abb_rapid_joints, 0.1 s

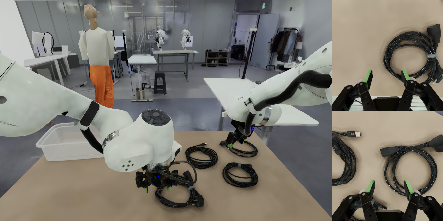R joints 12 13 -11 -122 13 145 -33, 615 -390 54, 18 9 -98, 44 -90 0, 68. L joints -13 3 -39 -133 19 140 -68, 350 -1 55, 20 2 -98, 6 -100 -1, 70. Camera -69 -30 578, 90 0 -43, 0 -100 0
T_ROB_R: MoveAbsJ [11.6,13.4,-10.8,-121.8,12.8,144.6,-33.3], vmax, fine, tool0;
T_ROB_R: g_MoveTo 68.4;
T_ROB_L: MoveAbsJ [-13.1,3.1,-39.2,-133.1,19.3,140.4,-68.0], vmax, fine, tool0;
T_ROB_L: g_MoveTo 69.7;

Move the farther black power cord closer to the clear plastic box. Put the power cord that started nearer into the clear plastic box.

T_ROB_R: MoveAbsJ [11.5,17.2,-10.1,-121.1,14.5,147.8,-34.0], vmax, fine, tool0;
T_ROB_R: g_MoveTo 68.9;
T_ROB_L: MoveAbsJ [-13.3,7.8,-37.8,-132.9,25.4,143.5,-71.7], vmax, fine, tool0;
T_ROB_L: g_MoveTo 70.3;
